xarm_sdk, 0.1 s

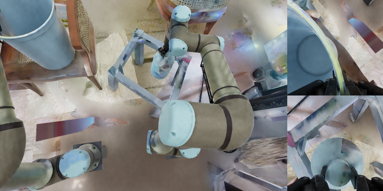R 533 -259 520, -1 0 -100, -43 91 0, 46. L 534 489 746, 7 -7 -100, -76 64 -10, 10. Camera 74 1 1334, 25 -10 -96, -14 -99 7
right.set_servo_cartesian([533.3, -259.2, 520.0, 180.0, -0.4, -154.8])
right.set_gripper_position(447)
left.set_servo_cartesian([533.9, 489.4, 746.3, -174.4, -0.2, -130.1])
left.set_gripper_position(93)

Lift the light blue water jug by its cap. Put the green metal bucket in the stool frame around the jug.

right.set_servo_cartesian([511.7, -272.4, 609.0, 180.0, -0.3, -154.9])
right.set_gripper_position(57)
left.set_servo_cartesian([533.8, 489.4, 746.3, -174.4, -0.2, -130.1])
left.set_gripper_position(0)
